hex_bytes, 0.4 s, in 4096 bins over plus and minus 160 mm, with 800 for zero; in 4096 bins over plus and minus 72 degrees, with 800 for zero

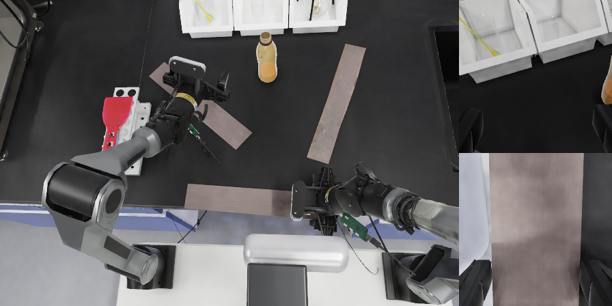R 94 825 163, -24 97 10, 8 -8 99, 62. L -155 698 481, 26 39 88, 94 12 -33, 78. Camera 834, -13 93 35, 99 14 0

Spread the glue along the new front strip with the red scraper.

80C8047F880580180568565E3F34C58D46CA7CA4DD
